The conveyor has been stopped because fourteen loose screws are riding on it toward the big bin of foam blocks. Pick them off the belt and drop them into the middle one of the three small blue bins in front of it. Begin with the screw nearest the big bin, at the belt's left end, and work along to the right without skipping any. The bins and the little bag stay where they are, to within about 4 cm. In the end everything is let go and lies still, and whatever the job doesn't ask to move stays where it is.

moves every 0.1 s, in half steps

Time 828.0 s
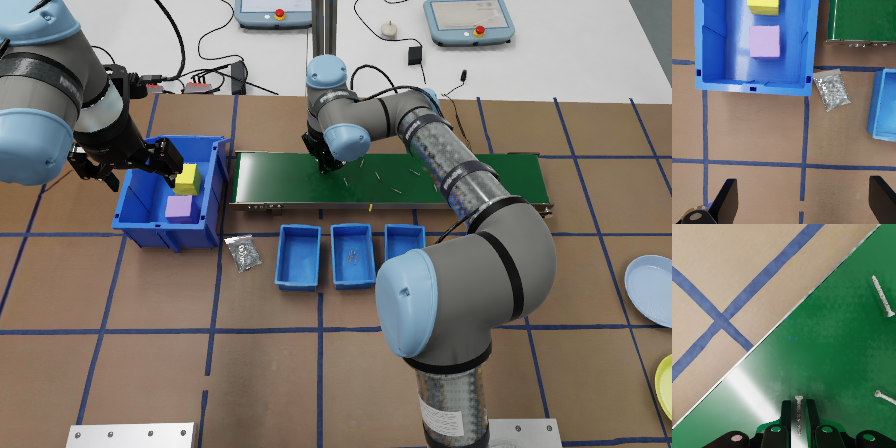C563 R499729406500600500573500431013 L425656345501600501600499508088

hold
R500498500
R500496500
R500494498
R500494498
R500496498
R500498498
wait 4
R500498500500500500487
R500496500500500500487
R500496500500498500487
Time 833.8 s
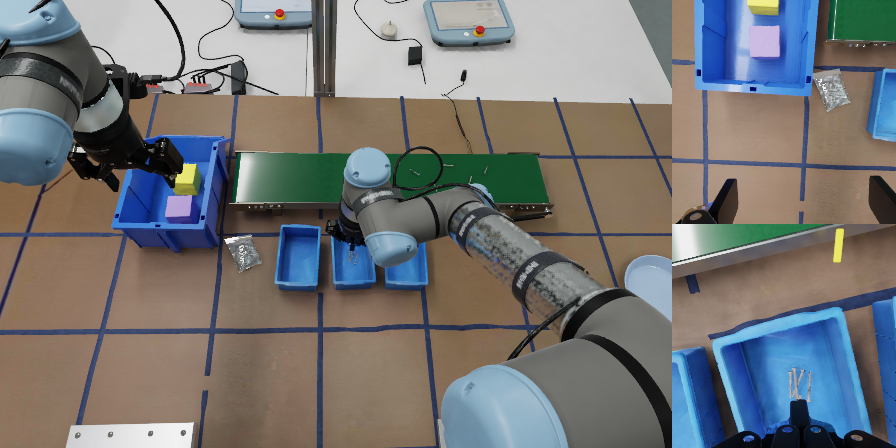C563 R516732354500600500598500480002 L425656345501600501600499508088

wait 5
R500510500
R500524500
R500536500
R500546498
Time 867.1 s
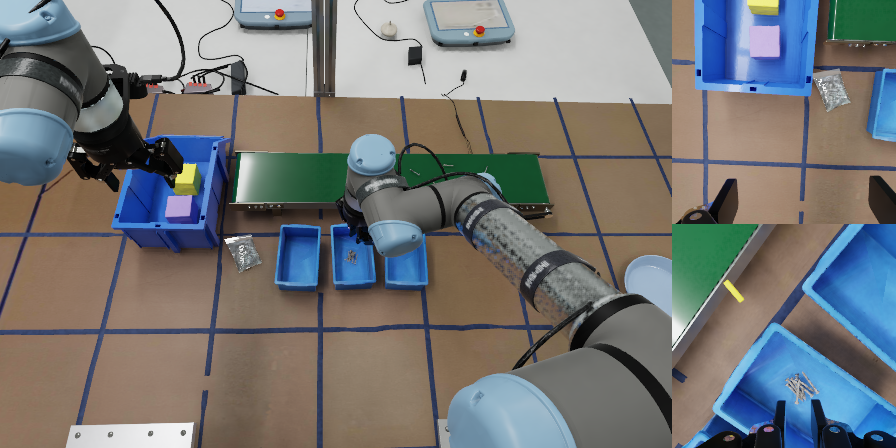C563 R518726357500600500563500422020 L425656345501600501600499508088

R515452522
R508474512
R502488506
hold
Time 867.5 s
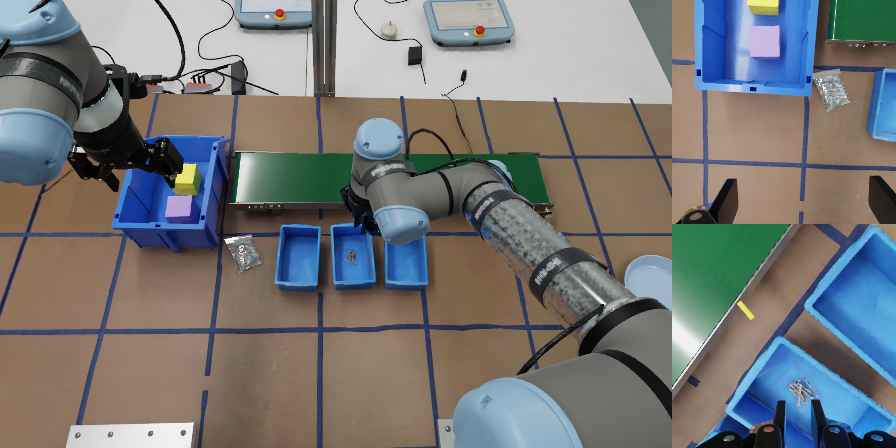C563 R520719360500600500563500422020 L425656345501600501600499508088

R498504498
R496506498
R496506498
R498506498
R498506498
R498506498
R498506498
R498506498
R498506498
R498506496
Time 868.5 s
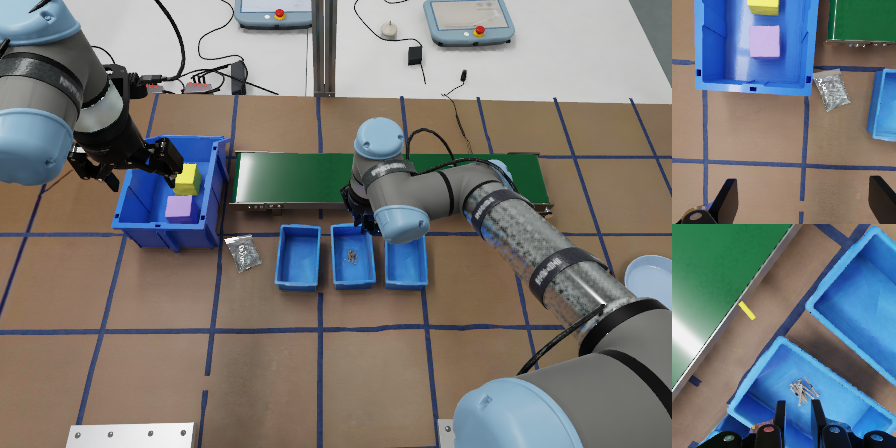C563 R520719360500600500563500422020 L425656345501600501600499508088

R498506498
R498504498
hold
R500502502500502500500
R506502508500510500500
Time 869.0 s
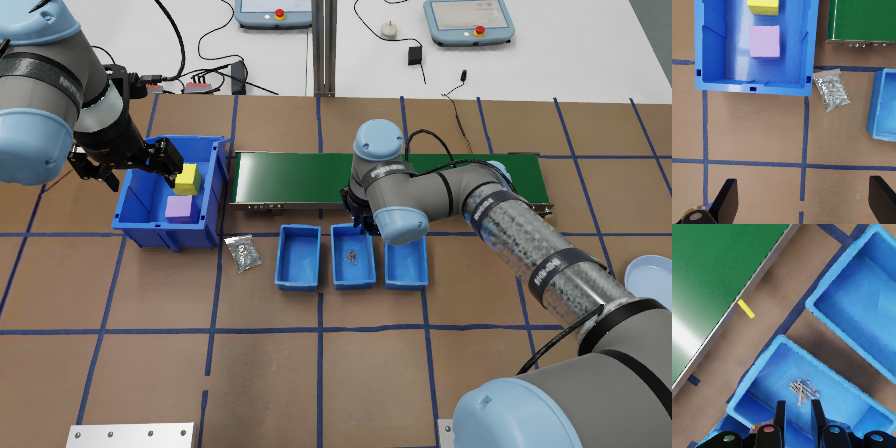C563 R520720360500600500562500422020 L425656345501600501600499508088

R511504520498522500500
R519506533498536500500
R529506549498550500500
R536508559498564500500
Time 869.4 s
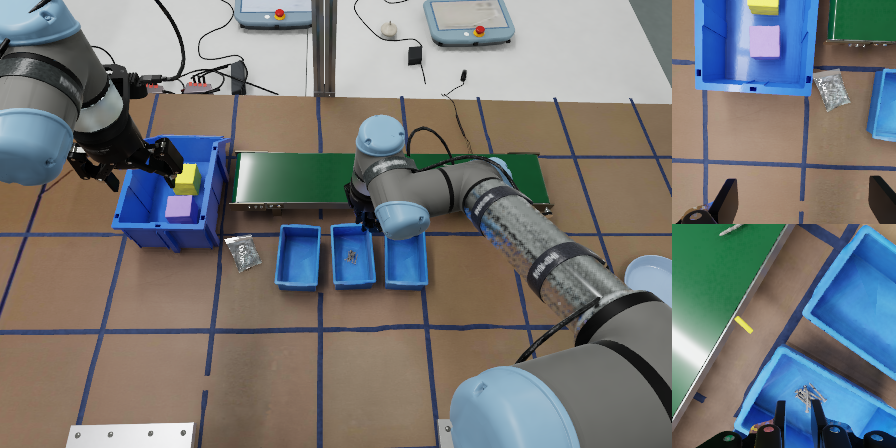C563 R521721363500600500552500414020 L425656345501600501600499508088

R544510569500576498500
R552512577500586498500
R558514584500592498500
R562516586500598500500
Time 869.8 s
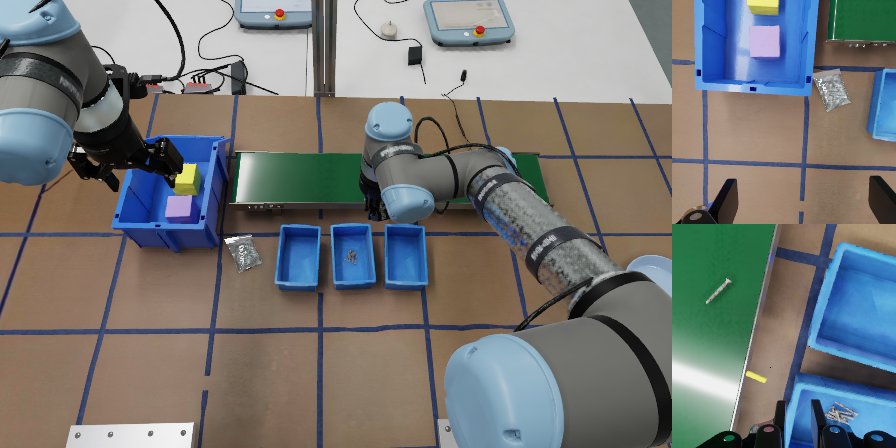C563 R527722372500600500520500402020 L425656345501600501600499508088

R566518588500600500500
R568518586500598500500
R568518582500596500500
R566518576500590500500
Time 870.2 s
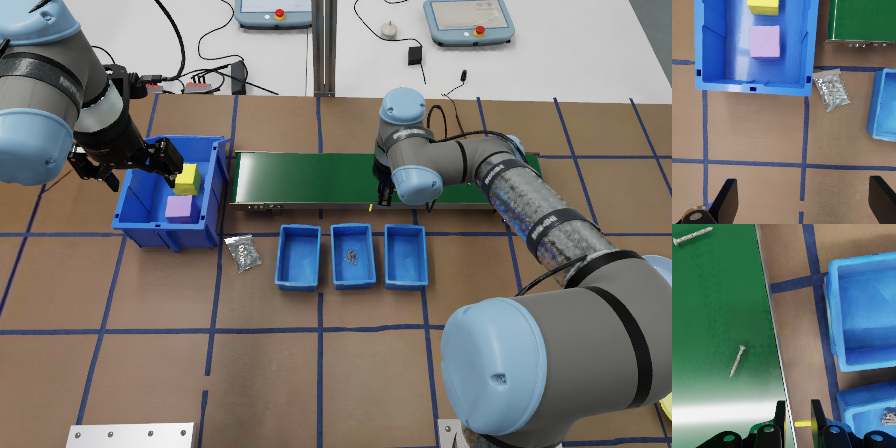C563 R534724382500600500480500402020 L425656345501600501600499508088

R560518568500582500500
R554516559500572498500
R547512547500558498500
R535510535500544498500
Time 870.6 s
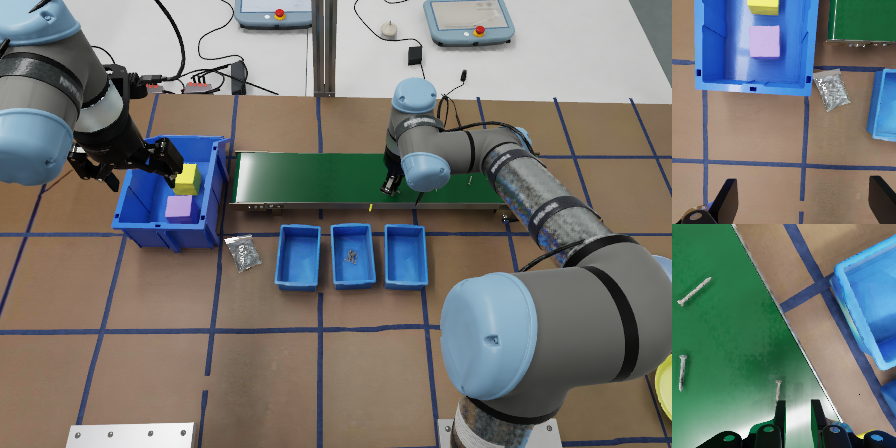C563 R541726389500600500451500413020 L425656345501600501600499508088

R523506523500528500500
R516502514500516500500
R510500508500508500500
R506500504
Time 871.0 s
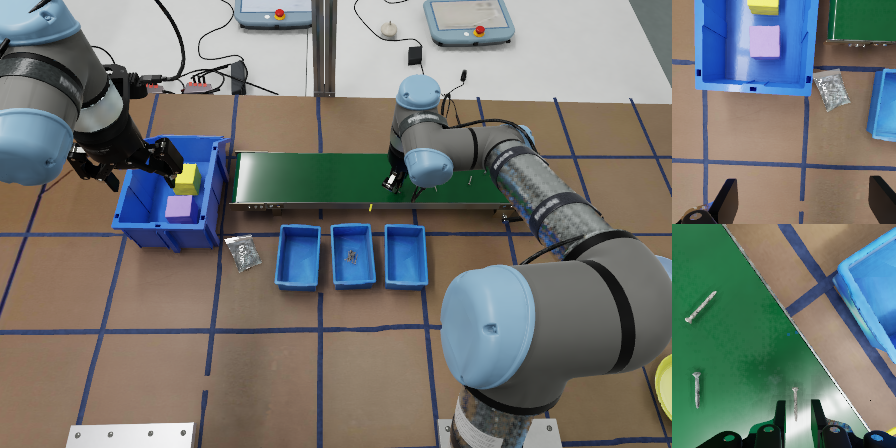C563 R543727391500600500443500418020 L425656345501600501600499508088

R504500502
hold
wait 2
R502502502500500500493
R502504500500500500493
